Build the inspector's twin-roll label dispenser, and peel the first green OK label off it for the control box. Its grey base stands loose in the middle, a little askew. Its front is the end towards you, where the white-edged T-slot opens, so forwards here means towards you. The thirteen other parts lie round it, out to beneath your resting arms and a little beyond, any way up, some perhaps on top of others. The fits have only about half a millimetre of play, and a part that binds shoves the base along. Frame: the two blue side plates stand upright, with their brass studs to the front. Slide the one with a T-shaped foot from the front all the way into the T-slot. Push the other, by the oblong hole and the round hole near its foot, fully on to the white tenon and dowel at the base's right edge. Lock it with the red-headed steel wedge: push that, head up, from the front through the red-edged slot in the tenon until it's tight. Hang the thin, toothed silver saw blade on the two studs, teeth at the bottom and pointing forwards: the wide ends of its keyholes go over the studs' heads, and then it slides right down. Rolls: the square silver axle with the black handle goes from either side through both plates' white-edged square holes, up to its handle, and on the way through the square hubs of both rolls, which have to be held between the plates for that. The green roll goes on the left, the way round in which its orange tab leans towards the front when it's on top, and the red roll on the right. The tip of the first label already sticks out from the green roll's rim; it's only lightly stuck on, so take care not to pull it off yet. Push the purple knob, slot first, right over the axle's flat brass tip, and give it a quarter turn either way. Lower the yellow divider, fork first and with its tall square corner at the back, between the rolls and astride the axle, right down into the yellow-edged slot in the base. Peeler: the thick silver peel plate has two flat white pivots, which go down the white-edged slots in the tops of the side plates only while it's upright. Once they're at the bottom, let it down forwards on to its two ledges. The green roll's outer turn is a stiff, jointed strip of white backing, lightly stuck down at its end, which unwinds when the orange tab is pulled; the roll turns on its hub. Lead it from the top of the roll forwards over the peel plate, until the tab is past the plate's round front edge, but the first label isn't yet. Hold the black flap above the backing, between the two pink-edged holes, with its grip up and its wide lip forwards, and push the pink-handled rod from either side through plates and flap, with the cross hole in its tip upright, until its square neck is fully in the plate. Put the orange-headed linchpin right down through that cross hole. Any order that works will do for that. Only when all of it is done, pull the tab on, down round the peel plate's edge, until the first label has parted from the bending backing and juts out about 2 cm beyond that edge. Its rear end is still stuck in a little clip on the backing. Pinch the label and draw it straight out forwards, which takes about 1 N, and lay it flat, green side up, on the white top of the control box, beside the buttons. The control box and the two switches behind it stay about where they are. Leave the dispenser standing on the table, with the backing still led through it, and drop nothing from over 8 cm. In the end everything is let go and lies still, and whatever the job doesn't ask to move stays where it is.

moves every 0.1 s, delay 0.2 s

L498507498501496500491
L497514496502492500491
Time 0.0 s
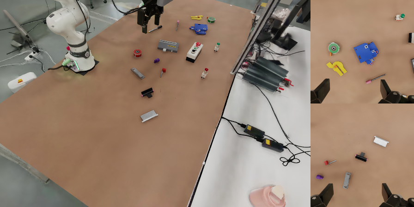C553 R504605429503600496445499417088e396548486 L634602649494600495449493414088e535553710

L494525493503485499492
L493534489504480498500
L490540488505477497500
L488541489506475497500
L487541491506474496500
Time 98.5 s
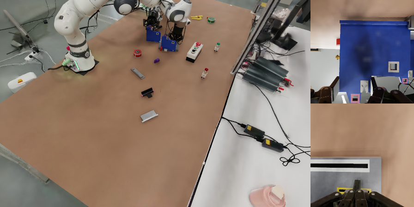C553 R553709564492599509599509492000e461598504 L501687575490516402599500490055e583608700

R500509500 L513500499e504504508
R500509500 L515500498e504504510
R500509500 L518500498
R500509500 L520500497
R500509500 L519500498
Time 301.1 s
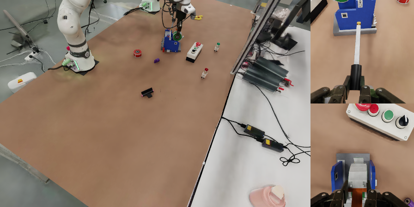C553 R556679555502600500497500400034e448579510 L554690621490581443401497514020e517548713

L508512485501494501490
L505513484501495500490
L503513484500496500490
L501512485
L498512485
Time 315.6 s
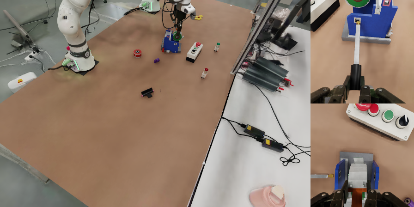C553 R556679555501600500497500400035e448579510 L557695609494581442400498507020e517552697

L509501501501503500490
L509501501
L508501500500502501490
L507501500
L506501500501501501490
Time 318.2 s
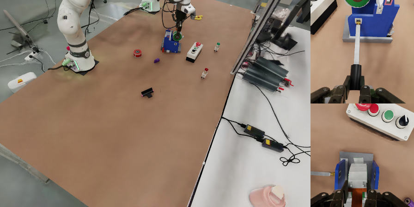C553 R556679555501600500497500400035e448579510 L561696607491582443401498512020e518553695

L500498501
L500498501
L500498501
L500498501
L500498501
L500498501
L500498501
L500498500
L500498499
L500498499
L499498498
L499497497
L499497496
L500497496
L500498496
L500498497
L500499497
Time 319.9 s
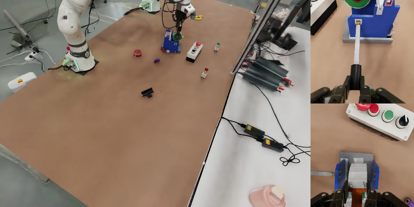C553 R556679555501600500497500400035e448579510 L561695606491582443401498512020e518553694

L500499498
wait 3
R499504498500502500490 L500500498
R498508497500504501490 L500500497
R496512496500505501490 L500500496
R495514495500506500490 L500501496
R494515496500507500490 L500501496
R495514497500507499490 L500502495
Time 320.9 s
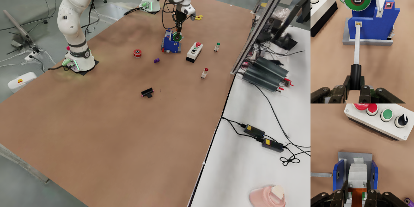C553 R556681554500600499495499400035e449579510 L560695605491581443401498512020e518553694

R496513499500506499490 L500502495
R497512500501505499490 L500502494
R498512501501504499490 L500503494
R499512501501504499490 L500503494
R499511502501504499490 L500504494
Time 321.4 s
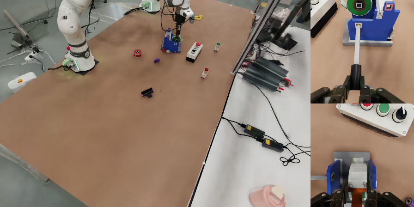C553 R555685552500600499492499400035e449580510 L560694604492581442401498512020e518553694

R499510502501503499490 L500504493
R499509502501503499490 L500505493
R499508502501503499490 L500505493
R499508502501503499490 L500505493
R499507502501503498490 L500505492
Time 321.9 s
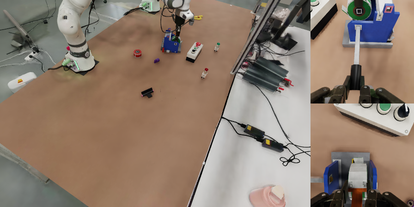C553 R555688552500600499492499400035e450581510 L560694603492581442401498512020e518553694

R499506502501503498490 L500505493
R498504502500503499490 L500505494
R498503501500503499490 L500504495
R498502501500503499490 L500504495
R498502501 L500504495
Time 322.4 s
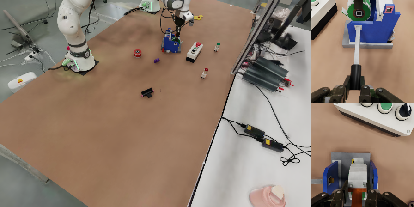C553 R555689552500600499491499400035e450581510 L560694602492581442401498512020e518553693

R498501501 L500504496
R498500501 L500504498
R498498500 L500504500
R499498500 L500503501
R499497499 L500503502
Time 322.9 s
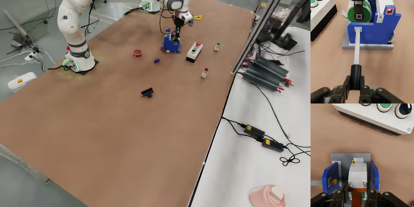C553 R555690553501600499489499401035e450581510 L560694600492581443401498512020e518554692

R499497499 L500503502
R499497500 L500502502
R498498500 L500502501
R498498500
R498499500
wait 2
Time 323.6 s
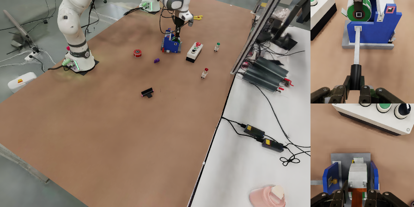C553 R555689553501600499489499401035e450581510 L560695601492582443401498512020e518554691

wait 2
L500499498
R500501500501500500490 L500499495
L499499492
R501501499501501499490 L499499489
L499499488
R502500499 L498498487
L498498487
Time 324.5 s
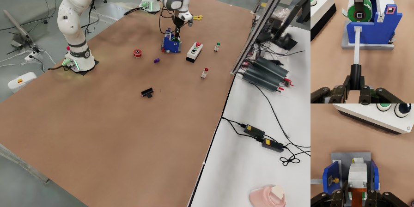C553 R554690553501600500489500401035e449581510 L560696599491581443401498512020e518554690

L498497487
L498497486
L497497486
L497496486
L497496487
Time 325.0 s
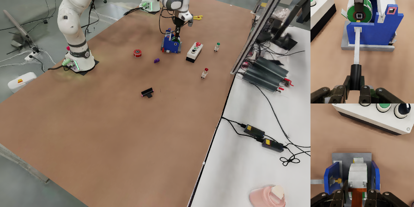C553 R555690553502600500488500401035e449580510 L560696598491582443401497512020e518555689

L497495488
L496495489
L496495489
L497496490
L498496493
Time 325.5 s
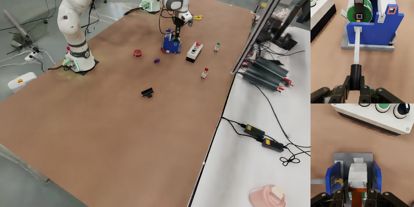C553 R555690553502600500488500401035e449580510 L560696597491582443401497512020e518555688

L499496496
L500497499
L500497501
L500497502
L500497502
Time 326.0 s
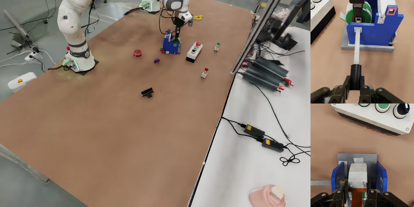C553 R555690553502600500488500401035e449580510 L559696594491582443401498512020e517556687

L500497502
L500497502
L500498502
L500498502
L500498502
L500498502
L500498502
L500498502
R500500501 L500498501
R500500503 L500498500
R500500503 L501498499
R501500503 L501498499
R501500503 L501498498500501500490
R502500503 L501498498
R502500504500501499490 L501498497
R502500505 L500499496
R503500505500501502490 L500499496
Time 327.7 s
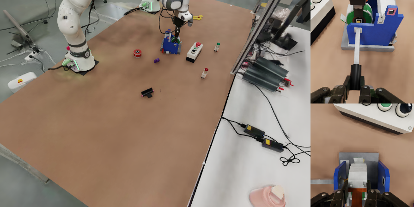C553 R554690554502600501488501401034e449580510 L559696594491582443401499513020e517556687

R503501504500500505490 L500500497
R502501505500500504490 L500501497500500501490
R503502506 L501501497
R503504508499500498490 L501501496
R503504509499500494490 L501501496
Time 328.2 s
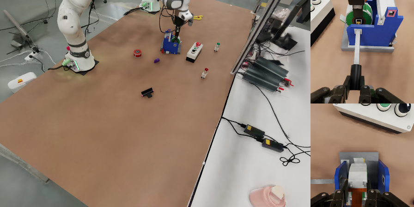C553 R554689554501600501487501401034e449580510 L559695594491582443401499514020e517556687

R503504509498500493490 L501501496500500501490
R501503507498500494490 L501502496
R500500503497499499490 L500503497
R501500502497499503490 L500503496501501501490
R502501503498499506490 L501504496
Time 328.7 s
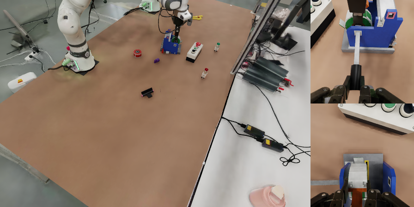C553 R555689557505600502486503401035e449580511 L559695593491582443401499514020e517556687

R503501505498499508490 L501504495
R505501507498500506490 L503504496
R506502510499500503490 L503505496
R505503512499500499490 L504506496501500499490
R505502513499500497490 L504506495
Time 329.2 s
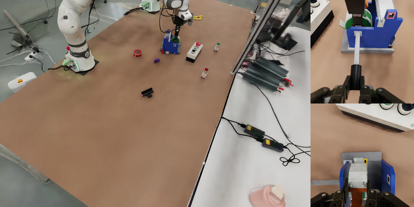C553 R554689556500600500485500401035e450581511 L559694592490582443401498515020e517556687

R505502512499500497490 L504506495
R504502509 L504506495
R504501508 L503506495
R504501507 L503505494
R504501507 L503505494
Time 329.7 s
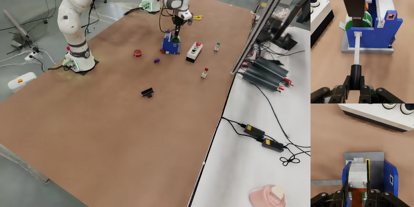C553 R554689558501600501484501401035e450582512 L559694592490582443401498515020e517556687

R504501507 L503505495
R504501507 L503505495
R504501506 L503504495
R504501505 L503504495
R504501505 L503504494
R504501505 L503504494
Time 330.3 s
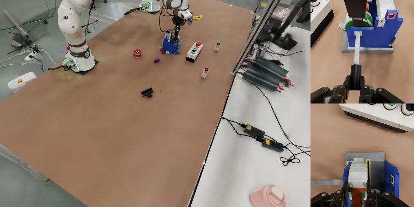C553 R555689558502600499485499401035e449582513 L559695592490582444401498515020e517556687

R504501505 L503504494
R504501505 L503504495
R504501505 L502504495
R504501505 L502503495
R503501505 L502503495
R503501505 L502503495
R503501505 L502503495
R503501504 L502503494500500497490
R503501504 L502503493499500495490
R502501504500499500490 L502503492498500496490
R501501503 L500504492498500498490
R501501503 L500503491498499501490
R500501503500498500490 L499503491499499505490
R500501503 L499503490498499505490
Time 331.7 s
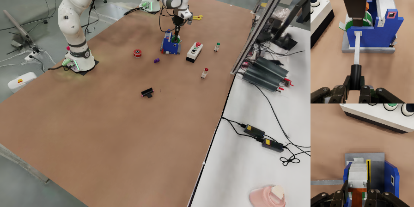C553 R555689558503600499485499401035e449582513 L560695592491582443401500515020e517556686

R500501503 L498503490498499506490
R500502503 L499502489498500502490
R500502502 L498502489497500498490
R500502502 L499501489497500498490
R500502502 L499501489497500498490
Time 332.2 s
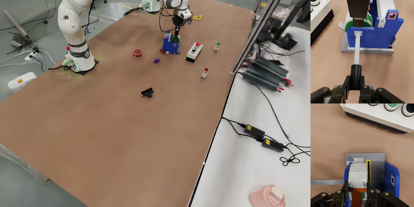C553 R555689558503600498486499401035e449582513 L559695592488581443401496515020e518556686

R500502502 L499501490
R500502501 L498501490
R500502501 L498501490
R500502501 L498500490
L499500490
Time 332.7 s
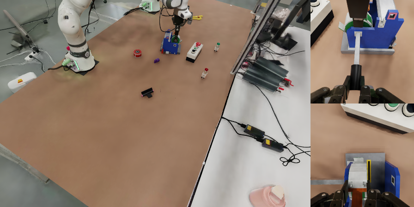C553 R555689559503600498486499401035e449582513 L559696592489581442401497515020e518557686

L498500490
L498500490
L498500490
L498500490
L498500490
L498500490
L498500490
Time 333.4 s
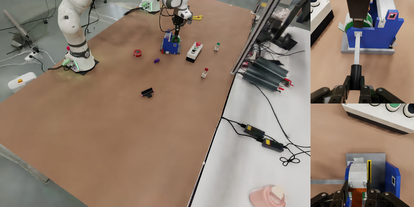C553 R555689559503600498487499401035e449582513 L559696591489581442401497515020e518557686

L498500490
R500502500501500500540 L499500494
R500502500501500500540 L500500497
R500489500501500500540 L500500497
R500477497500501501540 L500501498
R500461492499501501533
R498451486498502502521 L500502500
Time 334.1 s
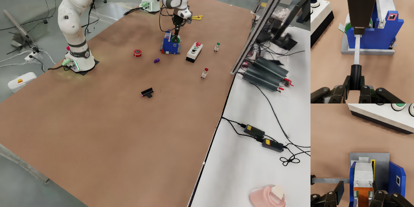C553 R555689562504600500488501401067e449582514 L559695591489580442401497515020e518557686

R495458484498502502509 L500502501
R488456480498499502500 L500503501
R481455477497497503500 L500503501
R480462476497497503500 L500502501
R469473468496492503500 L500502502
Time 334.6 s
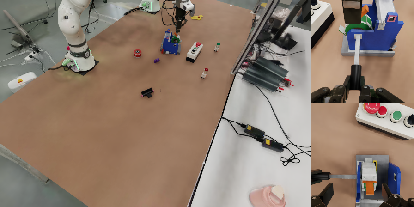C553 R557674563505600500491501400088e447578513 L559695590489580440401498515020e518557686

R459485461494487503500 L500502502
R457494460494487504500 L500502502
R453500455493486503500 L500502502
R452504452493484502500 L500502502
R454505452493485501500 L500502502
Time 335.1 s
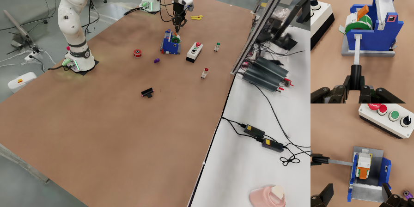C553 R549670559503600498506498400088e441572511 L559695590490579440401498515020e518557685

R451506451493484501500 L500502502
R449506449493483501500 L500502502
R453504452493484501500 L500501502
R451504451493484502500 L500501502
R450505450492483502500 L500501502
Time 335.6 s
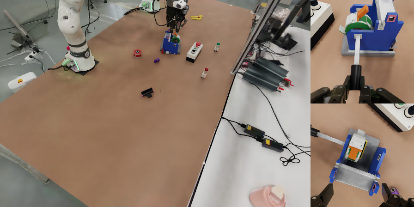C553 R536675551502600494528493404088e434565507 L559695590490579440401498515020e518557685

R453504453493484501500 L500501502
R451505453493483501500 L500501502
R449506453493481502500 L500501502
R455504457493484502500 L500501502
R453505458493483502500 L500501502
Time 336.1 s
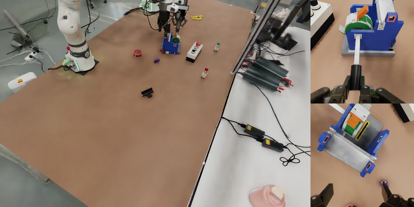C553 R524680542501599489550489414088e427559504 L559695590490579440401498515020e518557685

R451507460493480503500 L500501502
R449510463492477503500 L500501502
R448511465492476504500 L500501502
R450511471492476504500 L500501502
R452510475492476505500
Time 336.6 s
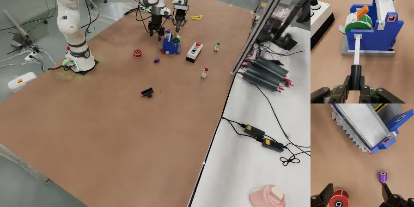C553 R510686537501599483572488432088e421556503 L559695590490579440401498515020e518557685

R455510478492475505500
R457510480492475505500
R458510481492476505500
R459509482492477505500
R462507482493479505500
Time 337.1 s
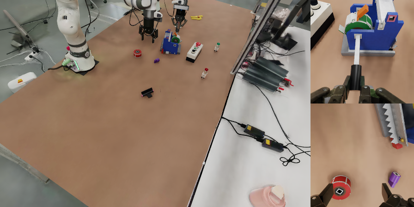C553 R497693537500597476591491461088e418555504 L559695590490580440401498515020e518557685

R466505482493481505500
R475501480494487503500
R478500479495489502500
R481499478495490502500
R481499478495491502500
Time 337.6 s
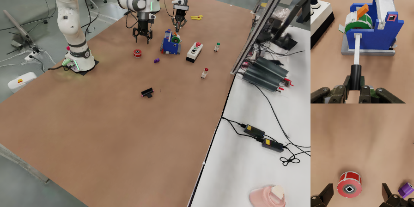C553 R488698538499596472598496483088e417555505 L559696591490580440401498515020e518557685

R482499479495492501500
R483499479495493501500
R483499480495493501500
R484499480496494501500
R485499479496494501500
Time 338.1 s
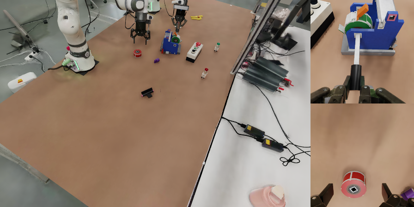C553 R484700539499595470600499494088e417555506 L559696591490580441401498515020e518557685

R488498479496496500500
R490497478496498500500
R492496479497499499500
R492496479497499499500
R492496478497499499500
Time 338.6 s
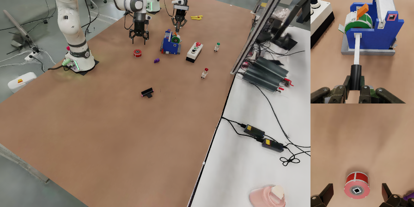C553 R482701539499595469600500499088e416554506 L559696591490580441401498515020e518557685

R492496478497500499500
R493495480
R496493484
R499493490
R500495495
R501498499
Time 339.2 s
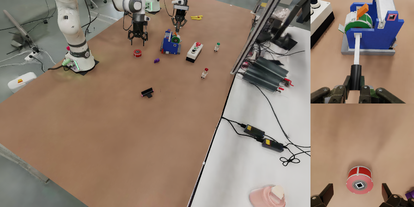C553 R480700534500594466600500499088e414554505 L559696591490580441401498515020e518557685

hold
R501503501
R501503501
R501503501
R501503501
R501503502
R501503502
R501503502
R501503501
R501511497500497501500
R501518493500495501500
R501524490500494501500
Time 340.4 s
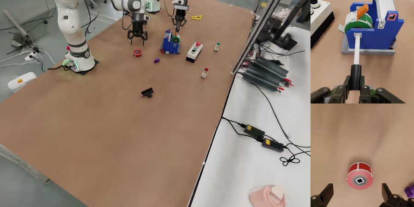C553 R480700533501594466600499500088e414553504 L559696591490580441401498515020e518557685

R499527488500493501500
R499525489500495501500
R498522491500496500500
R499514495
R499511496
